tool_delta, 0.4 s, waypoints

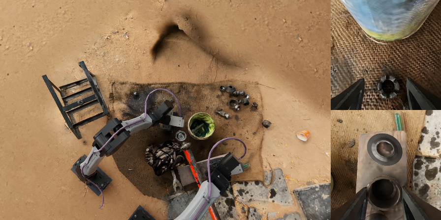R 269 941 -35, 39 91 10, 26 0 -97, 42. L 67 1080 205, 66 75 -8, -19 6 -98, 55. Camera 1100, 0 97 26, 100 0 0

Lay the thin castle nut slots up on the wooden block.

R499499504500499499510 L493503505500499500487
